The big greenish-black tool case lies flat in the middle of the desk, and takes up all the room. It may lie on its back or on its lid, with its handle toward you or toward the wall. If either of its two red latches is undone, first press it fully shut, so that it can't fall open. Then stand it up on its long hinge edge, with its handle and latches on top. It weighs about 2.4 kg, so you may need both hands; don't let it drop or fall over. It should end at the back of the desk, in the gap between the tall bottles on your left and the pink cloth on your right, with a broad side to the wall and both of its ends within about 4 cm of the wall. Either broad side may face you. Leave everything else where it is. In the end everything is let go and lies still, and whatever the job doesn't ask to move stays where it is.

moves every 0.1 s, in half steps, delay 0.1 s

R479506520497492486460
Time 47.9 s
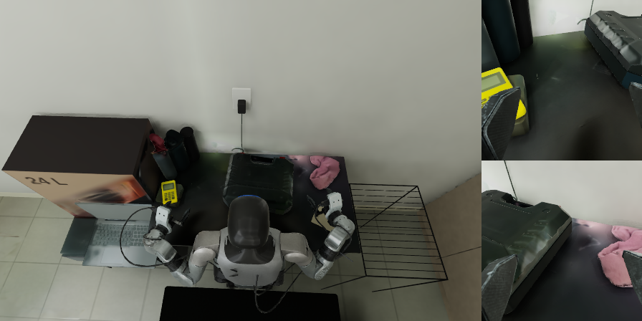C560 R574746355463525590593505537083e566755284 L436752343540527588592494460083e449759278

R457512541494484474460
R442516554491478465460
R436518557489476463460
R438520557489476461463
R438520557489478461478
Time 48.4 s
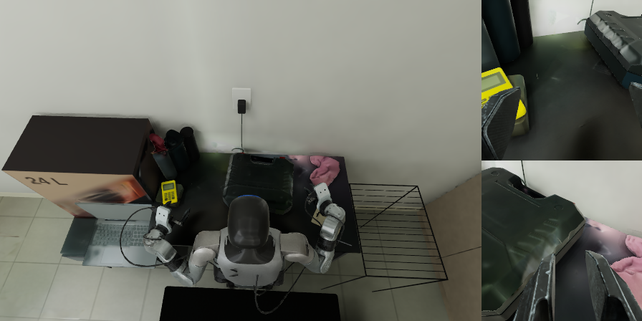C560 R564749364457537583587490549012e570753290 L436752343540527588592494460083e449759278

R440522554489478463500
R440524554489478463500
R442524556489478463500
R444526556487480463500
R446526556487480461500
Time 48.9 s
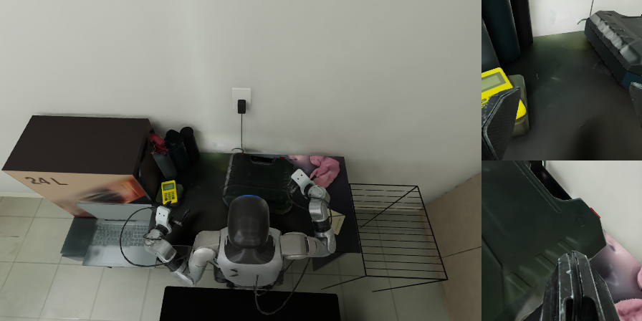C560 R549753376455554571570471566000e574746305 L436752343540527588592494460083e449759278

R448528556487482461500
R450528556489482461500
R452526556489482461500
R452524558489482461500
R450522558489480461500
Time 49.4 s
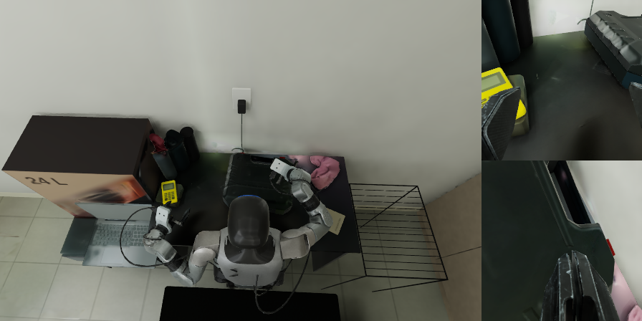C560 R536757388462572559547461579000e571738323 L436752343540527588592494460083e449759278

R456520553491482463500
R465514549494484466500
R473510542496486474500
R486500531501492484500
R488494527501494488500
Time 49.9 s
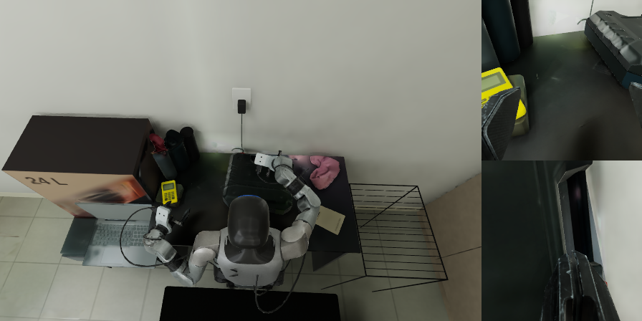C560 R526763397472583548526459587000e560730336 L436752343540527588592494460083e449759278

R484486527503494488500
R480484527503494488500
R486486525503496490500
R488486523503496492500
R488484523503494492500
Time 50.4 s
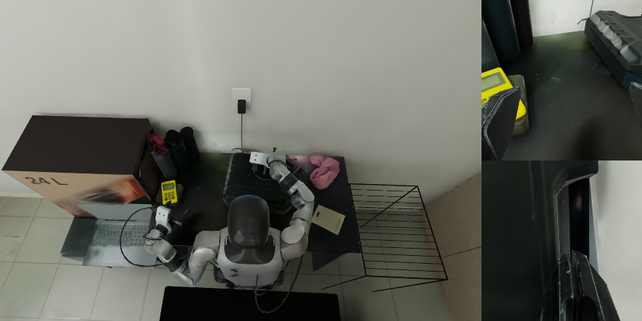C560 R523765400477587544518459589000e555728340 L436752343540527588592494460083e449759278

R488484523505494492500
R486484523505494492500
R489482519506498496500
R495478514
R499478512
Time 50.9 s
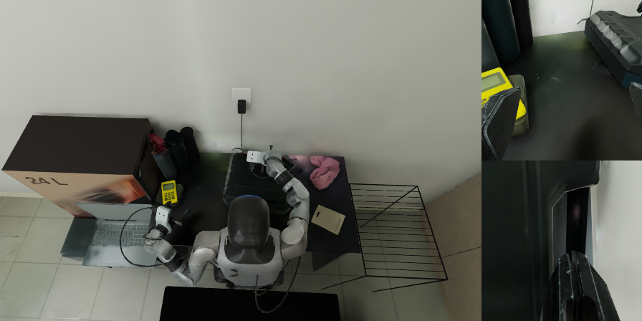C560 R521766402480588543513459590000e550726342 L436752343540527588592494460083e449759278

R495476512506500500500
R495476512506500500500
R495478510506498500500
R496484506
R496488504
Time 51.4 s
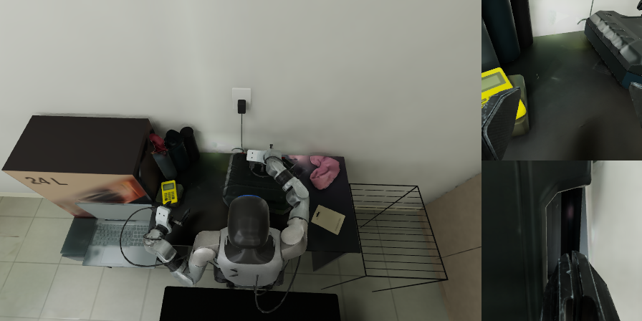C560 R521764403480588544513458590000e550726342 L436752343540527588592494460083e449759278

R498490504
R500494502
hold
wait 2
R499520508
R495540518
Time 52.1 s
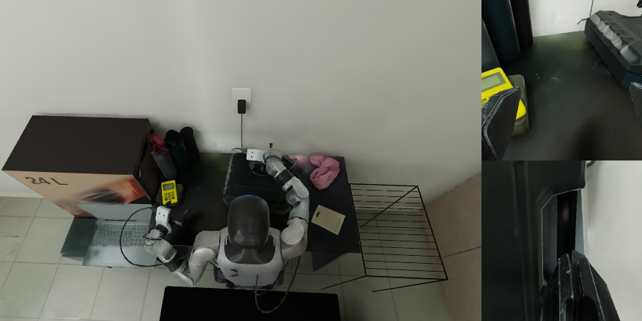C560 R521763404480587545513457589000e549725342 L436752343540527588592494460083e449759278

R496556524500504500500
R498562524
R497552518
R497544512
R496540496492498499500
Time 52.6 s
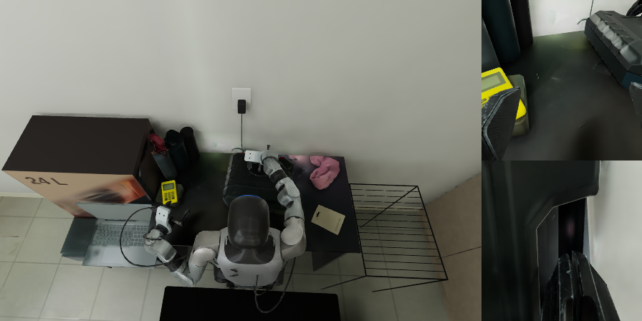C560 R519773408480586546514456589000e542727343 L436752343540527588592494460083e449759278

R493544482486496499500
R495550460476496500500
R494554440466496502500
R490552422458498503500
R494552412452500503500
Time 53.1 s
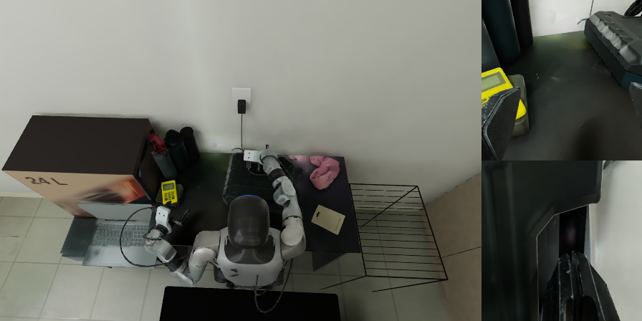C560 R518773408478587543512458590000e539726343 L436752343540527588592494460083e449759278

R486554395444498504500
R486550393444500504500
R485548397454498503500
R481540407468498504500
R479532429480496503500
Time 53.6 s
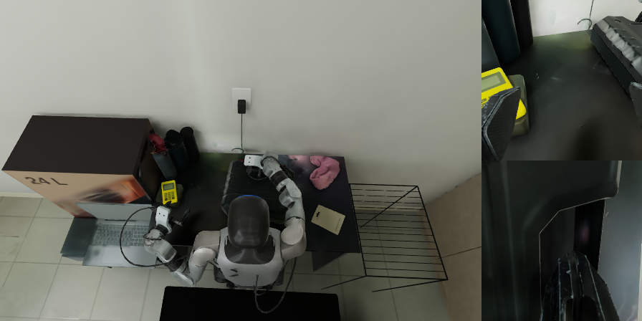C560 R517776395477595523515480597000e544728342 L436752343540527588592494460083e449759278

R484530441484496501500
R491528459486496499500
R490526467488496501500
R497518492498500498500
R503508514510504497500
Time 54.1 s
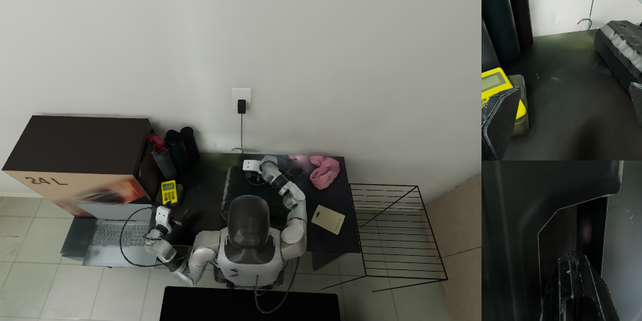C560 R516777390476595520514483598000e548731341 L436752343540527588592494460083e449759278

R509484507510504497500
R514460501510502497500
R527432508516500497500
R537418515518500499500
R523446508510500499500
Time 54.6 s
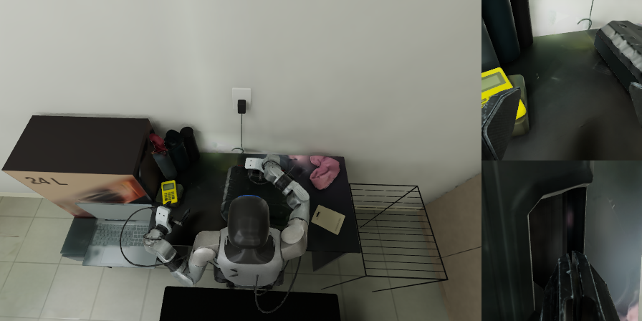C560 R520770391478594527515476596000e551729340 L436752343540527588592494460083e449759278

R506478502
R496498498
hold
hold
R500500496494498502535
R502498494488498503535
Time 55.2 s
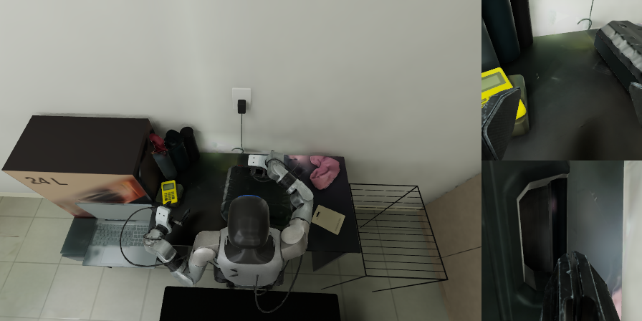C560 R522765392478593529515473595004e554727340 L436752343540527588592494460083e449759278

R502498494490498503526
R502502496494500502506
R498504496
R500504498
R500504498
